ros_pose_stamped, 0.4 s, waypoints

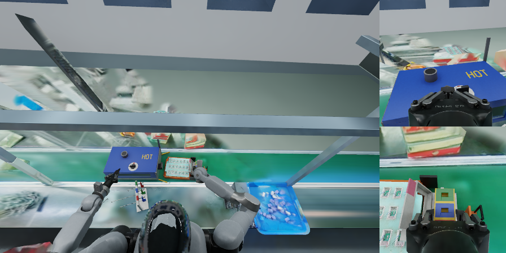R 587 -157 62, 59 -3 -81, -5 -100 0, 46. L 469 442 239, 92 -15 -37, -17 -99 -1, 0. Camera -62 -48 1348, 66 -2 -75, 0 -100 3
right_pose: {position: {x: 0.5866, y: -0.1575, z: 0.0623}, orientation: {x: 0.950, y: -0.025, z: 0.310, w: 0.007}}
right_gripper: {position: 0.0459}
left_pose: {position: {x: 0.4687, y: 0.4416, z: 0.2386}, orientation: {x: 0.825, y: -0.072, z: 0.559, w: 0.045}}
left_gripper: {position: 0.0000}

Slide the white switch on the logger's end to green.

right_pose: {position: {x: 0.5834, y: -0.1585, z: 0.0562}, orientation: {x: 0.960, y: -0.027, z: 0.280, w: 0.007}}
right_gripper: {position: 0.0013}
left_pose: {position: {x: 0.4688, y: 0.4417, z: 0.2386}, orientation: {x: 0.825, y: -0.072, z: 0.558, w: 0.044}}
